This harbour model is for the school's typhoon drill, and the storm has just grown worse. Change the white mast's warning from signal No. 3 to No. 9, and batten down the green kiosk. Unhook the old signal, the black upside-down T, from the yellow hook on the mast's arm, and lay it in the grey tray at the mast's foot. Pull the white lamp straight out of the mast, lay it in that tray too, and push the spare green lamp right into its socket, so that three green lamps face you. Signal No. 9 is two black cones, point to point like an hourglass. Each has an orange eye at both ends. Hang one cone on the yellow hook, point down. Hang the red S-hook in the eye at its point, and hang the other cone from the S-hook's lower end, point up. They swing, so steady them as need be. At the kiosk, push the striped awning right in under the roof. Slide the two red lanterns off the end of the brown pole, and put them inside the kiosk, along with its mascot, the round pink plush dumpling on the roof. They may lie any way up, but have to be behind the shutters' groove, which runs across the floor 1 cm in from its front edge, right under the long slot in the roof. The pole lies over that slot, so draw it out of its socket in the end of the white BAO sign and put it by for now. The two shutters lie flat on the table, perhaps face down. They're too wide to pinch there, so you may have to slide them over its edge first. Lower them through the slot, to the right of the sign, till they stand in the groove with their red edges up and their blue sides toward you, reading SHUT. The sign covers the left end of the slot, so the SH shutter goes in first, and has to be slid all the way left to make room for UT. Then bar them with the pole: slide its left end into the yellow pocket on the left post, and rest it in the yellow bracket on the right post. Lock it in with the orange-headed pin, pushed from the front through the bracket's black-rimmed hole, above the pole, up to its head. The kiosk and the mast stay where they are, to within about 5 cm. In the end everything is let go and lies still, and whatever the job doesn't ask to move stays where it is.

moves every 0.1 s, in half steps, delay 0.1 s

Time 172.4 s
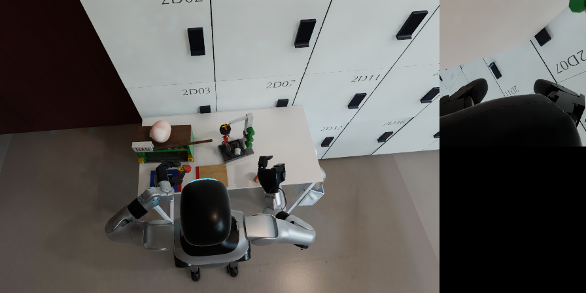C563 R549738356547539579439449561058e561720288 L455738351572540556434515574029e415715290

L464536521509456489490
L464538521507454491490
L464540523507454493490
L466542523505456492490
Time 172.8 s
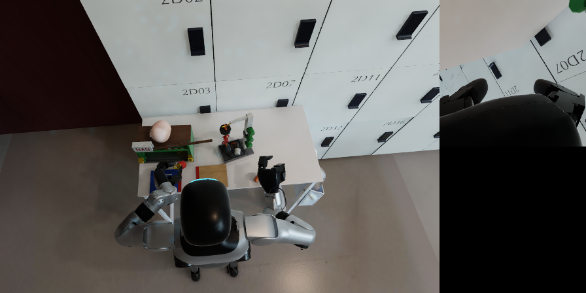C563 R549738356547539579439449561058e561720288 L450743357557531576418518554029e421723288

L468542525507456493490e555548494
L470542526506456495490e562548499
L469534532508456497490
L471526534508458499490
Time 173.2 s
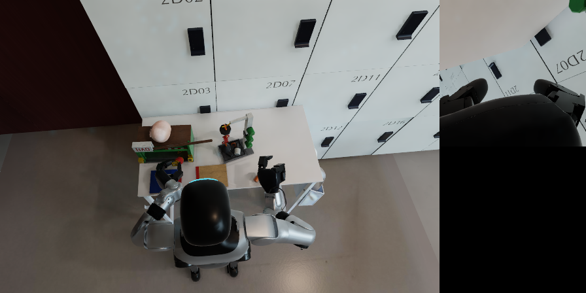C563 R549738356547539579439449561058e561720288 L446749363536524590408521531029e430731290

L483518535506470498490
L489514533504480500490
L493514536502492502490e536506525
L497512540e534502529
